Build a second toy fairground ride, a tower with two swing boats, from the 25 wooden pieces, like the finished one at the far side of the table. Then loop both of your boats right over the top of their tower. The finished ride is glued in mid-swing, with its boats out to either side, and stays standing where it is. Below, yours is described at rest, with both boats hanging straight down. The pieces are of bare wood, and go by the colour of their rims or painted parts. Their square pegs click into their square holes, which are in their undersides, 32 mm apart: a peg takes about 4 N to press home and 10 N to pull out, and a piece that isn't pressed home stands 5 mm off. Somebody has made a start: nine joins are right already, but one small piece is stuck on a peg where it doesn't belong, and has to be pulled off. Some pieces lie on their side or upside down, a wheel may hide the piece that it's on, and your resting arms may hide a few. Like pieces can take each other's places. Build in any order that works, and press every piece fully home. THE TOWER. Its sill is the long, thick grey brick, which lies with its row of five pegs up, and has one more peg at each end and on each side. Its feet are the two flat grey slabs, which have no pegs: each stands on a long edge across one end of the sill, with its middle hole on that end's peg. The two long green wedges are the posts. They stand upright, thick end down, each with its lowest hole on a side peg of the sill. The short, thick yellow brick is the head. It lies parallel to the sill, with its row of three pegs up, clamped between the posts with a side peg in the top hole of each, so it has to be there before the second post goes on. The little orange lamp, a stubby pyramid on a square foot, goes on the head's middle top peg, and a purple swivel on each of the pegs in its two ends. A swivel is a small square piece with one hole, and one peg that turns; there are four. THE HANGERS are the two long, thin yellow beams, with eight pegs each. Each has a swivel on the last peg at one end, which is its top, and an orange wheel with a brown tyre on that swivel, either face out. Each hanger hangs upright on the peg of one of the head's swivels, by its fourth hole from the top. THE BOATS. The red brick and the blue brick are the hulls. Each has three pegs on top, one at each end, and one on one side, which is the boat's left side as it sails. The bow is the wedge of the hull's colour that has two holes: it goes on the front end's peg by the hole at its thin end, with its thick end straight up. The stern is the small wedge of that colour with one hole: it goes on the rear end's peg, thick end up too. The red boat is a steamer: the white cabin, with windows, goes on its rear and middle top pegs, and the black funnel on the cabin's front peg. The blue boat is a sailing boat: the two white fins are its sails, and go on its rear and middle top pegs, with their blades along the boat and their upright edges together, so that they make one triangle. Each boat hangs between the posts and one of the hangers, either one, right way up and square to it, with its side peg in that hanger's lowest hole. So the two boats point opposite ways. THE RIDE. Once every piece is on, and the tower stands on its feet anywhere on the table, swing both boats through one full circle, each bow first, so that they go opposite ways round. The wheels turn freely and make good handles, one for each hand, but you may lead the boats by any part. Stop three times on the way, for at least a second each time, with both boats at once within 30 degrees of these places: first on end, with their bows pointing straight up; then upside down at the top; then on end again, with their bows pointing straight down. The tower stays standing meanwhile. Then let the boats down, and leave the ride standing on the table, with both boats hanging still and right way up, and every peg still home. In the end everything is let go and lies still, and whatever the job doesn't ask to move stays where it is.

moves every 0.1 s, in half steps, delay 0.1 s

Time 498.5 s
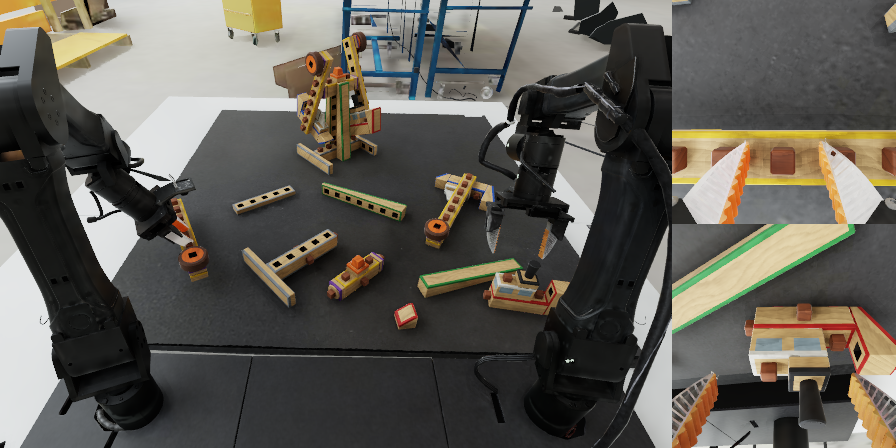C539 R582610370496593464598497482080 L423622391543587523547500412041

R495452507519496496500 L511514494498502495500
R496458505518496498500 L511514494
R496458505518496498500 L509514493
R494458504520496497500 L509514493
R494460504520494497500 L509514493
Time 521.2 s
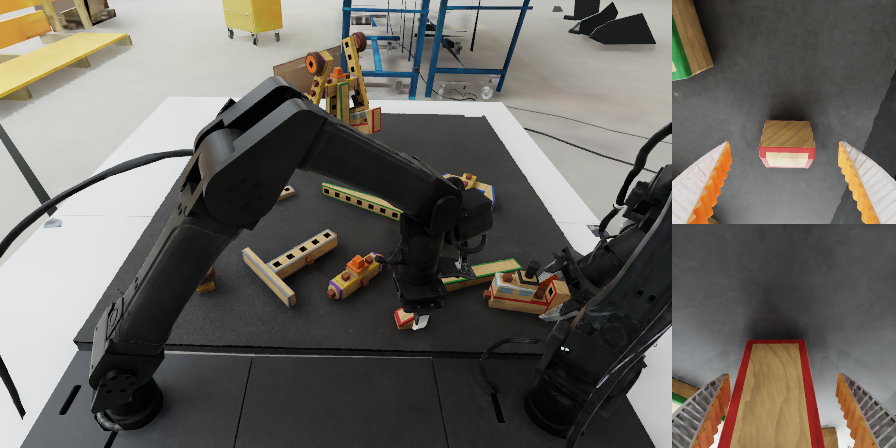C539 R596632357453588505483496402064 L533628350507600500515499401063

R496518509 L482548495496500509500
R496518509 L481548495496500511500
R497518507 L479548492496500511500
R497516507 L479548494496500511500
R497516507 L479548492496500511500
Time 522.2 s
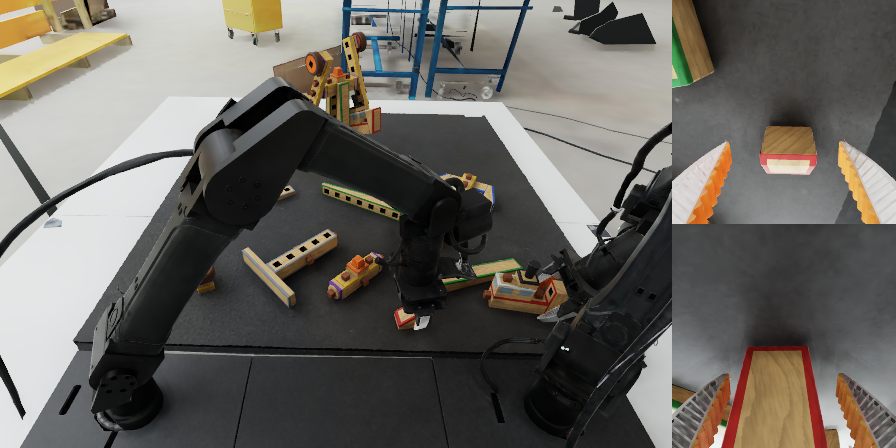C539 R595634357452587505482496402064 L534629351508600501515499401063

R500504504 L479544492495500513500
L479544492496500511500
L479544492495500513500
L479544492495500513500
L479544492495500513500
L479544494495500513500
L479544494495500513500
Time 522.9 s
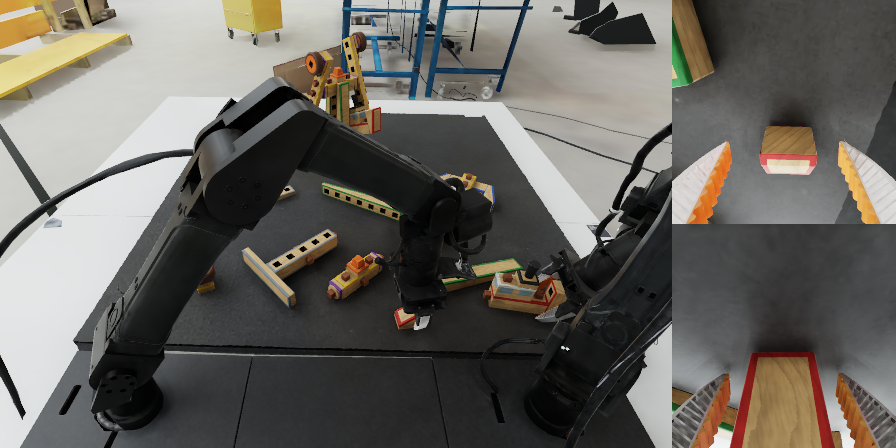C539 R595634358452587506482497402064 L534629351508600501515499401063

L481538493496500511500
L483530494496500509500
L484528496497500507500
L485528494497500507500
L485528494497500507500
L484528496497500507500
L482528495497500507500
L485528494497500507500
L485528494497500507500
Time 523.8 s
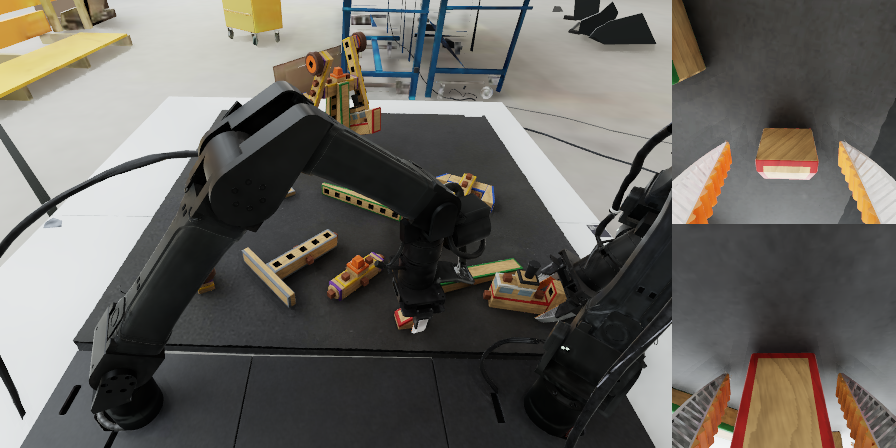C539 R595634358452587506482497402064 L533631350506600500515499401063

L484526496497500507500
L484526496497500507500
L485526494497500507500
L485526494497500507500
L485526494497500507500
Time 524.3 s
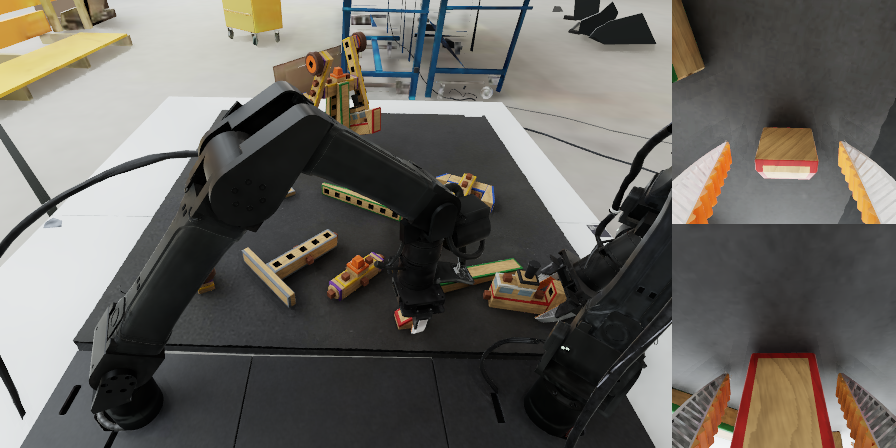C539 R595634358452587506482497402064 L533631350506600500515499401063

L484526496497500507500
L484526496497500507500
L487526495497500507500
L489524496497500507500
L488524498497500507500
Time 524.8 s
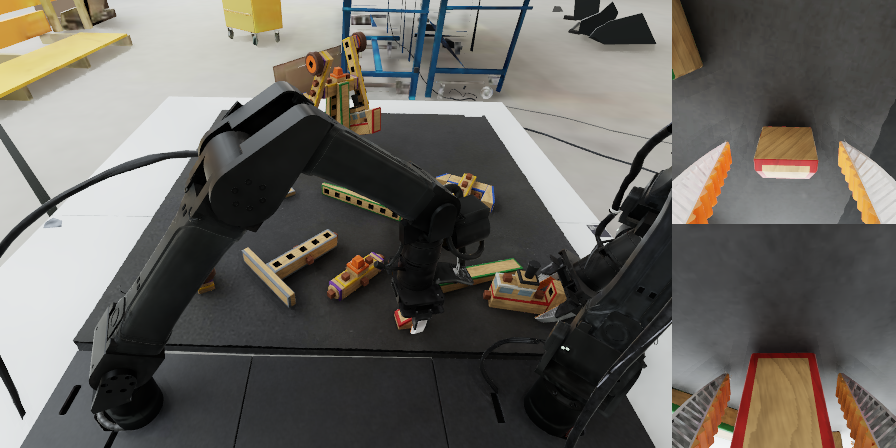C539 R595634358452587506482497402064 L533631350506600500515499401063

L488524498498500506500
L488520498498500506500
L488520498498500506500
L491520496498500506500
L490520498
L488520498498500506500
L490520498
L491520496498500506500
L490520498
L490520498
L490520498
L489520496498500506500
L490520498
L491518496
L491516496
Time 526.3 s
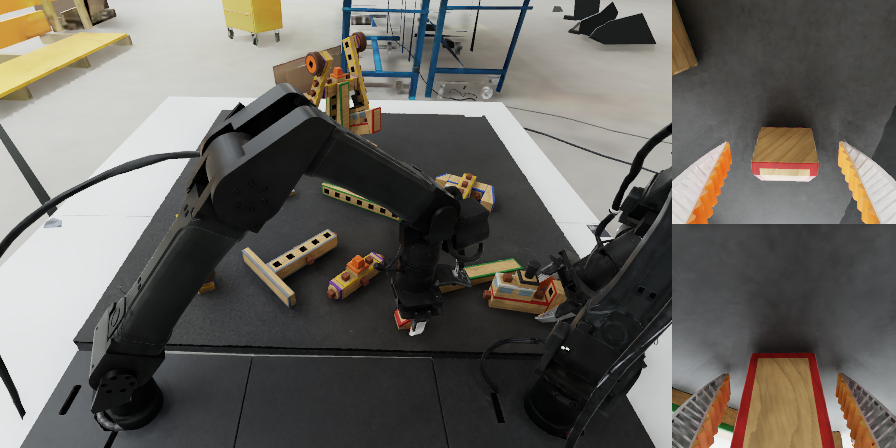C539 R595634358452587506482497402064 L533632350505600499515499401063

L492516499
L492516499
L492516499
L493516497
L493516497
L493512497
L494510500
L494508500
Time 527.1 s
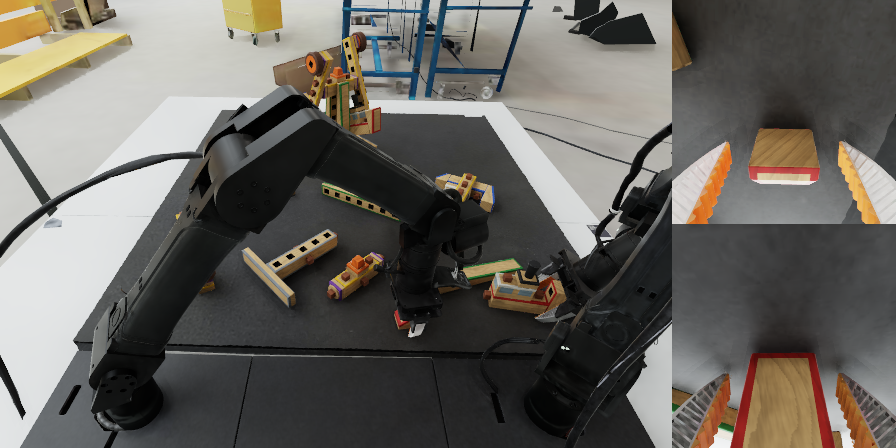C539 R595634358452587506482497402064 L532633350504600499515498401063

L494508498
L494508500
L494508498
L494508500
L494508500
L494508498
L494508498
L494508500
L494508500
L494508500
L494508498
L494508500
L494508498
L494508498
L494508500
L494508500
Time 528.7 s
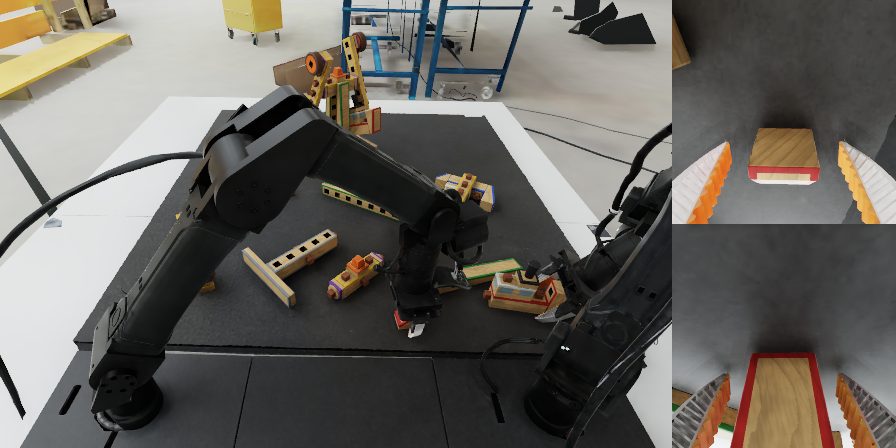C539 R595634358452587506482497402064 L532633350504600499515498401063

L494508498
L496508499
L496506500
L497506501
L498506499
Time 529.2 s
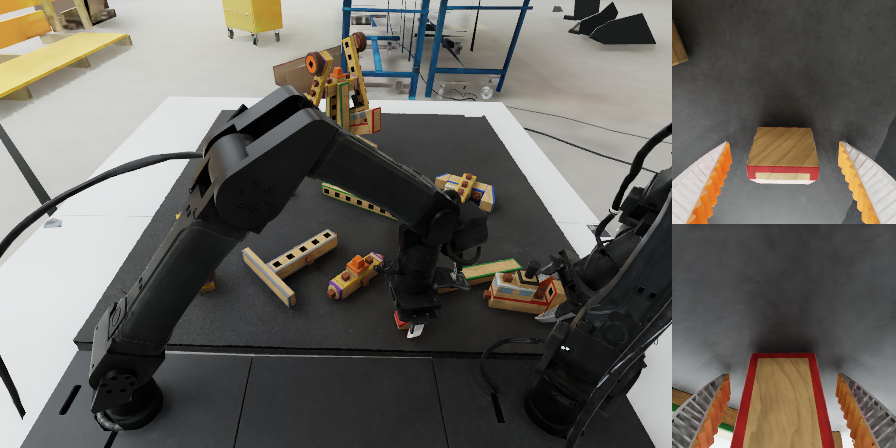C539 R595634358452587506482497402064 L532634350503600499515498401063

L497506501
L498506499
L498506499
L497506501
L497506501
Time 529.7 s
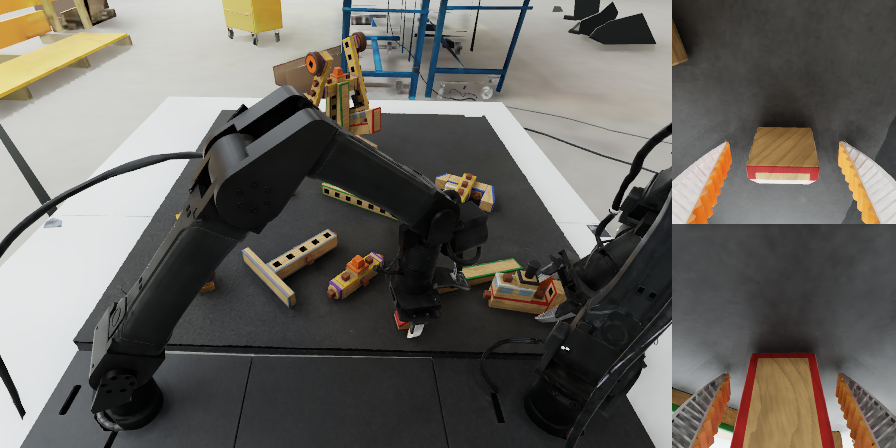C539 R595634358452587506482497402064 L532634350503600499515498401063

L498506499
L498506499
L498506499
L498506499
L497506501
L498504499
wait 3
R498500499500500500460 L497502501500500500460
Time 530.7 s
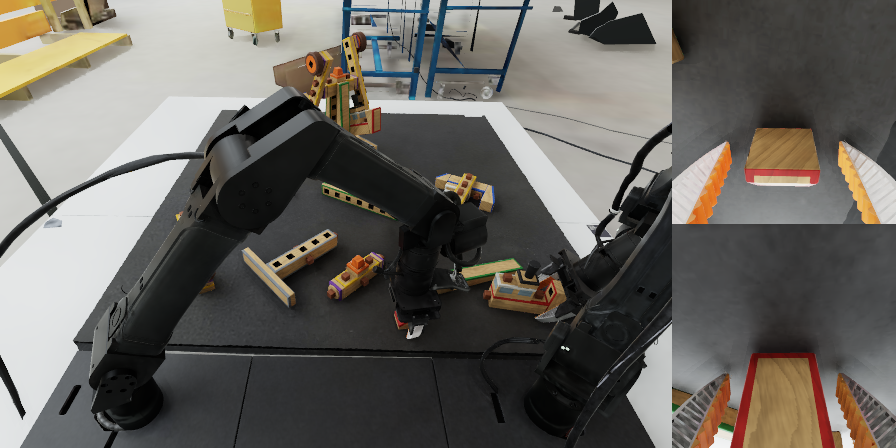C539 R595634358452587506482497402064 L532634350503600499515498401063

R500500500500500500460 L499502502500500500460
R500500500500500500474 L499502502500500500475
R498500499500500500489 L500500500500500500490
R498500499500500500489 L500500500500500500490
R498500499500500500490 L500500500500500500490
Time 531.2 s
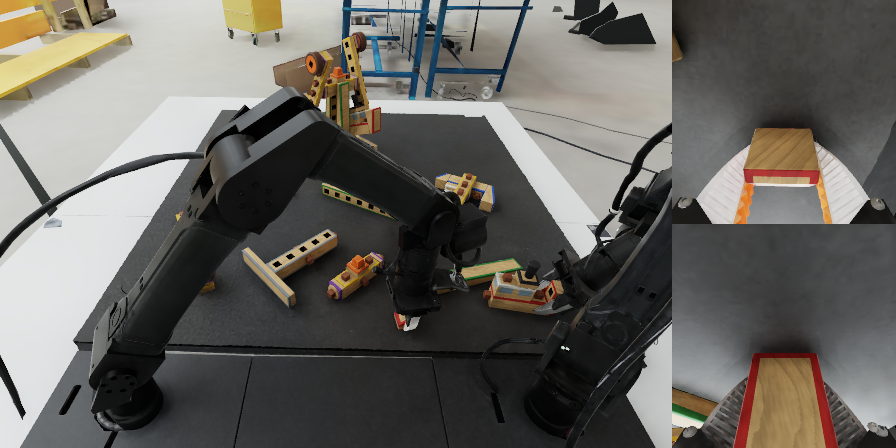C539 R595634358451587506482497402031 L531634350503600499515498401031

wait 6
L502476501
L502454501
L500424506500500496490
L498396512499500491490
L497390514501500487490
R502478501 L489370528503502471490
R501456503 L480364540506504457490
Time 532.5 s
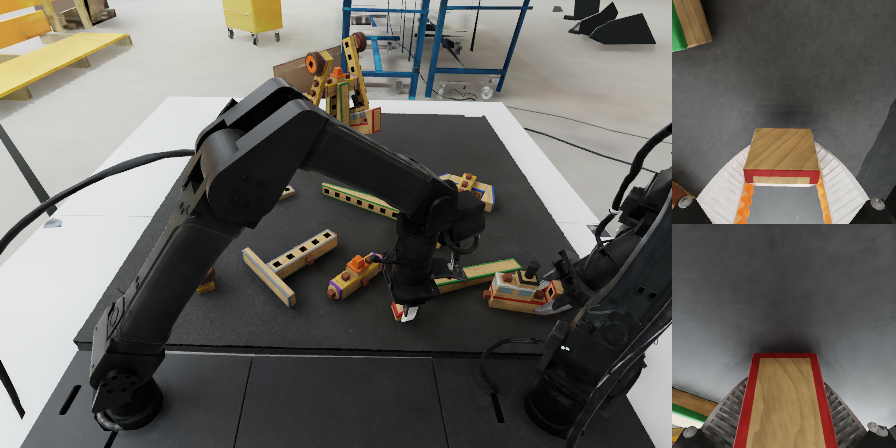C539 R595634358451587506482497402031 L530628352504600499517498402031

R495422518504498500490 L466372543507506449490
R490390532510496502490 L469386546510508442490
R479390554516494504490 L484406537513512443490
R465404564520494510490 L496418528517514444490
R453424561518494514490 L505422526518516447490
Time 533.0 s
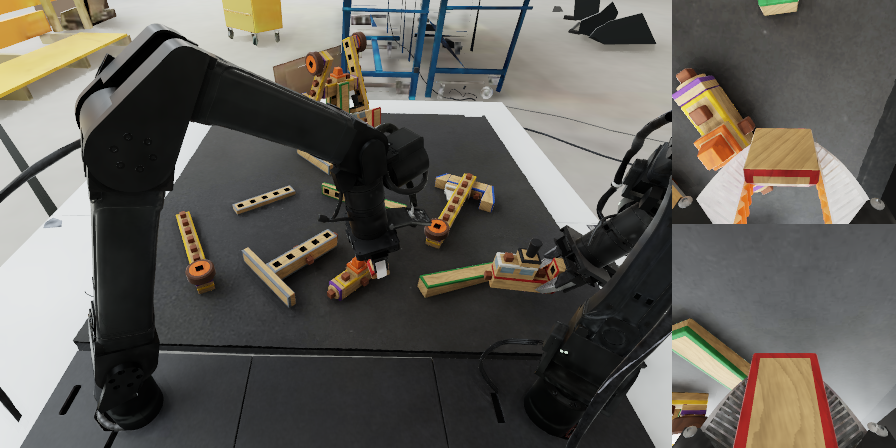C539 R594623364453588509486503401031 L518612361525597504520499402031

R450432564520494516490 L503422525520516448490
R449430570525494514490 L502418529524514449490
R450428575527494515490 L498418527526514450490
R445430575528494515490 L497416525529516451490
R443432577530492518490 L494418526531516452490
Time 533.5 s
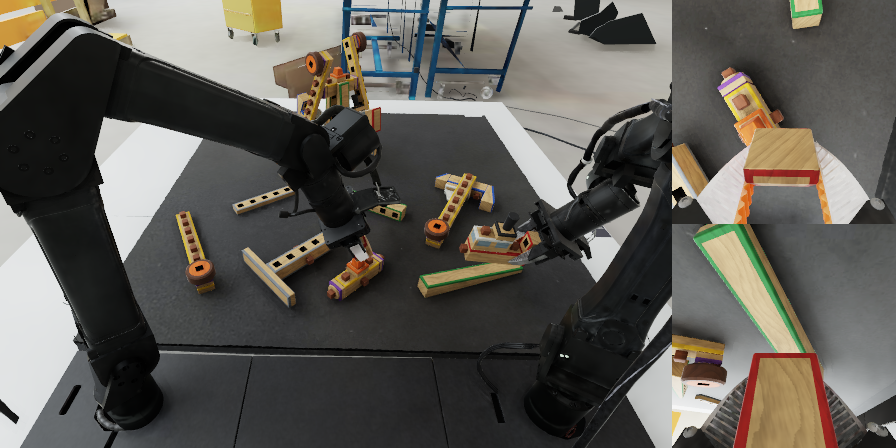C539 R582616374445583512494510401031 L510606365544589512519504402031

R440434578531492519490 L495418524533516453490
R438438579531490519490 L495418524534516455490
R434442577533490521490 L493418523538518457490
R433446575530490522490 L493418523540518458490
R427456568529488524490 L490418520542518458490
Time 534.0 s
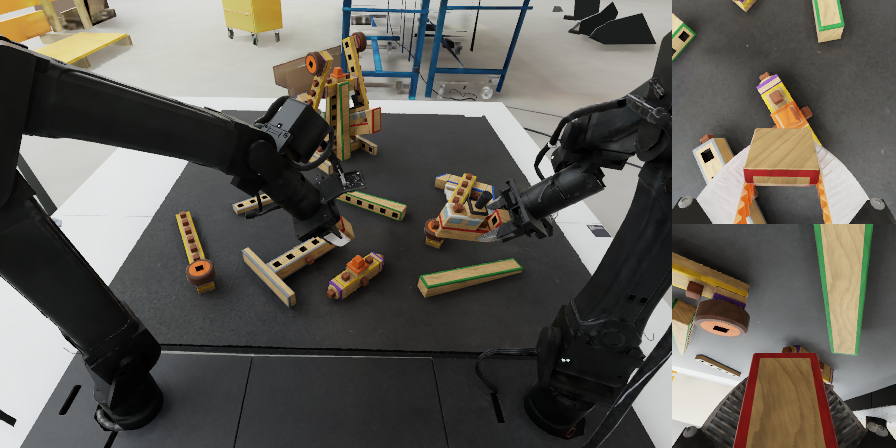C539 R567610383436575514502520402031 L502600370558578523519514403031

R423462567527488525490 L491416518545518462490
R421468562526486527490 L492416516547518462490
R419472555523486528490 L505424519548518465490
R417474549523484530490 L515436523546518469490
R420476546521484529490 L525442525546516470490
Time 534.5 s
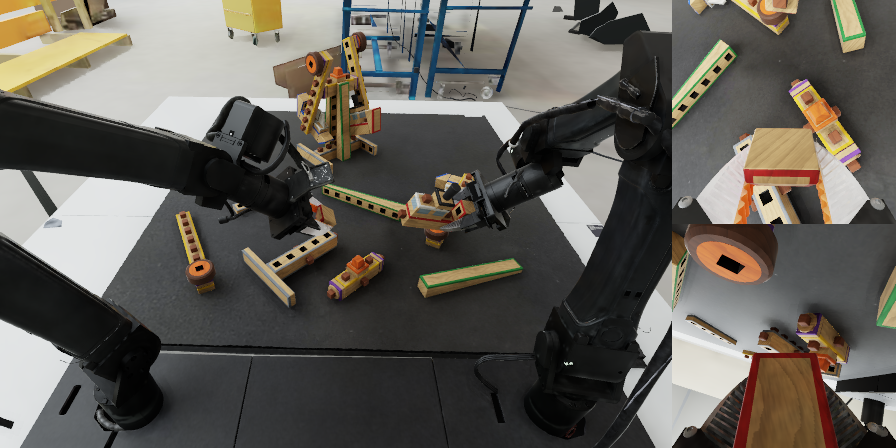C539 R551609388425565511510528404031 L495597373568565533520528406031

R417478537520484531490 L524440520538514474490
R418478530518484532490 L525440514530512477490
R423476526518484531490 L524440509524512481490
R446476522516490525490 L521446506521512484490
R457474518513492522490 L518452503518512486490
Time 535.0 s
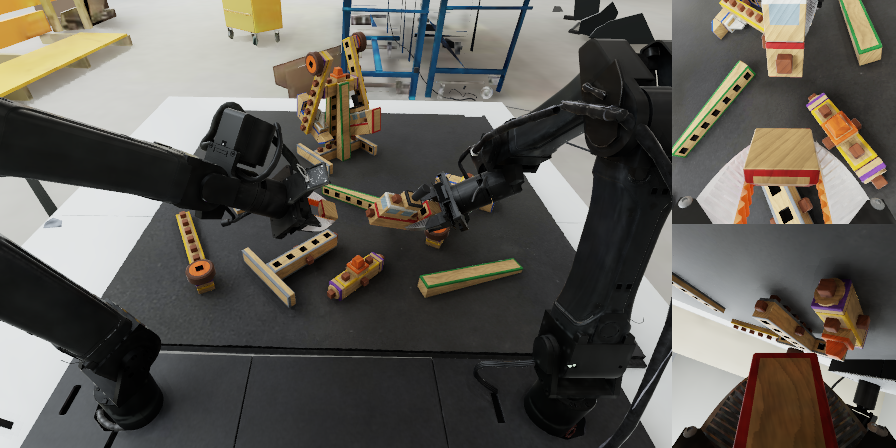C539 R534610389416555503518533407031 L496595375573557538520536409031

R463472513512494520490 L517454500516510487490
R462474511510494519490 L517454500516510487490
R465478508508494518490 L517456500516510487490
R470478510509496516490 L517456500516510487490
R476478512509496516490 L517456500516510487490
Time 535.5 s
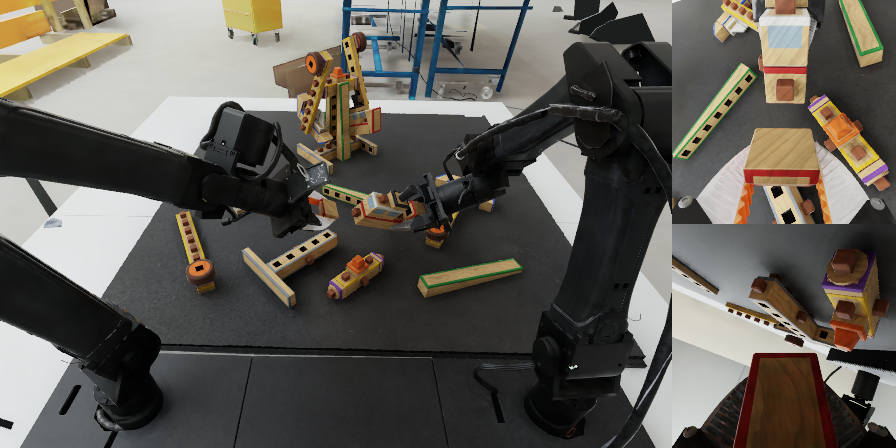C539 R527609388413550500520535409031 L496595375573556539519537409031

R477478510509496514490 L515456499513510488490
R478476513509496514490 L515458499513510488490
R479478511509496514490 L513460501512508490490
R480476512509496514490 L513462501512508490490
R487478512508498514490 L512462502512506490490
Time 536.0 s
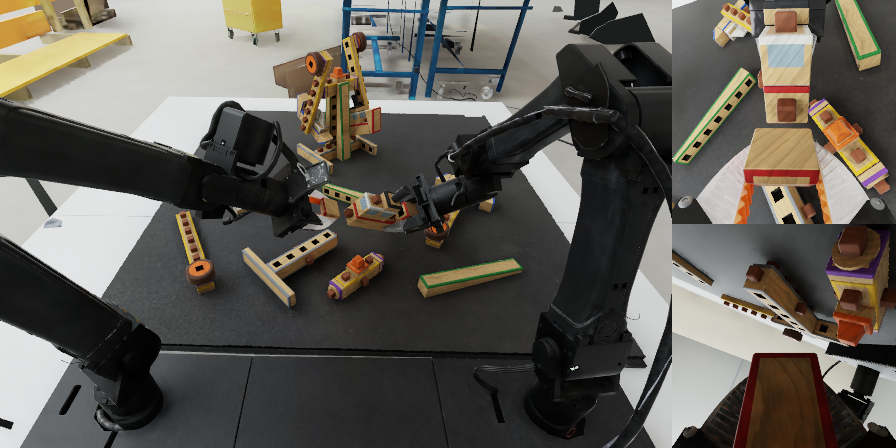C539 R524609387412547498521535409031 L497594375574555538518538409031

R492478516508498512490 L512462502512506490490
R494480515508500512490 L510462502512506490490
R496480516508500512490 L510464502512506490490
R496480516509500510490 L510464502512506490490
R495478518509498510490 L511464500512506492490
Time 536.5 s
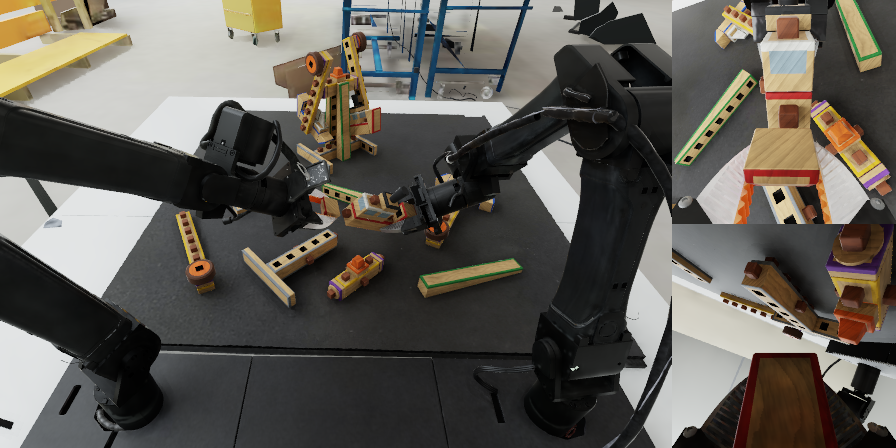C539 R523609387412547498521535409031 L497594375574555538518538409031

R495478518511498511490 L509466499510506491490
R495478518511498511490 L509466499510506491490
R495478518511498511490 L509466499510506491490
R495478518511498511490 L509466499510506491490
R495478518511498511490 L509466499510506491490
R495478518511498511490 L508468501510504491490
R495478518511498511490 L506474502508504495490
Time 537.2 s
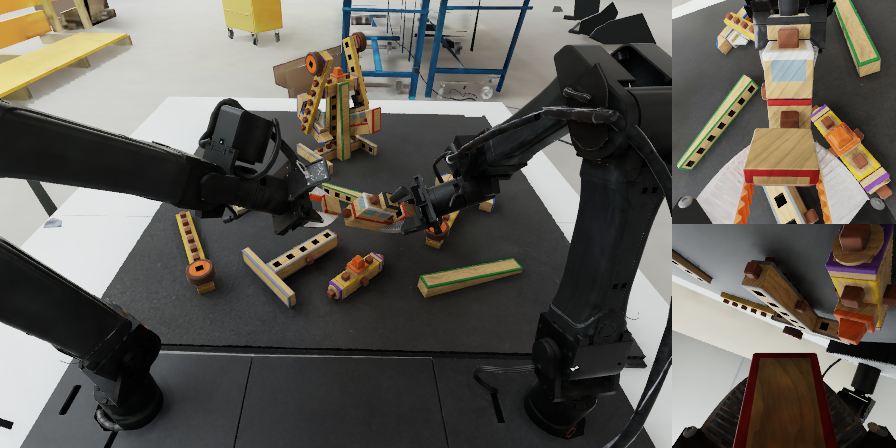C539 R523609387412547498521535409031 L498592375576553538518539410031

R495478518511498511490 L504486501506502496490
R496480516509498510490 L503492503
R499484515508500507490 L503492503
R499486515507500503490 L502494501
R501488513507500503490 L502496501
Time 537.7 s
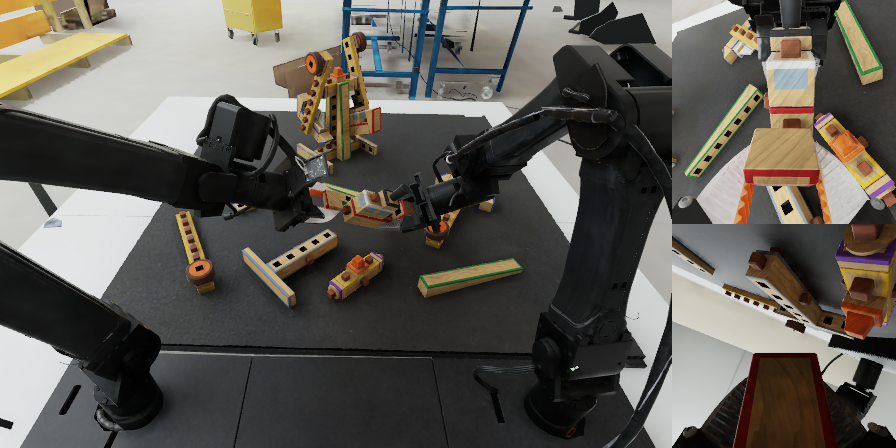C539 R522608387410543497520537409031 L498590375577550538518541411031

R501490513506500502490 L501496503
R501490513506500502490 L502496501
R501490513506500500490 L502496501
R501490513506500500490
R501490513506500500490
R503490514506500500490
R501490513506500500490
R501490513506500500490
